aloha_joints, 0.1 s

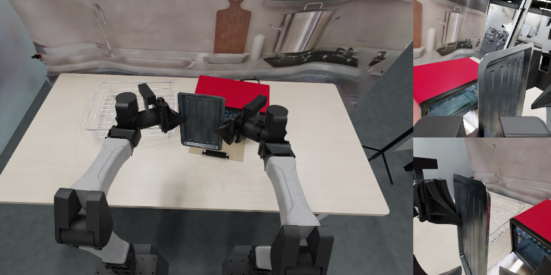R joints 0 81 67 -5 -53 -3, 386 -89 278, 58 80 -19, 77 -61 -20, 52. L joints -4 93 73 7 57 -4, 423 46 273, 47 -87 -12, -84 -49 25, 7. Camera -80 -25 892, 57 -2 -82, 1 -100 3
[-0.077, 1.621, 1.279, 0.118, 0.991, -0.064, 0.09, -0.009, 1.409, 1.176, -0.084, -0.925, -0.055, 0.70]

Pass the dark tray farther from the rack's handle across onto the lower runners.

[-0.075, 1.625, 1.282, 0.110, 0.987, -0.061, 0.00, 0.026, 1.429, 1.182, -0.017, -0.868, -0.014, 0.70]
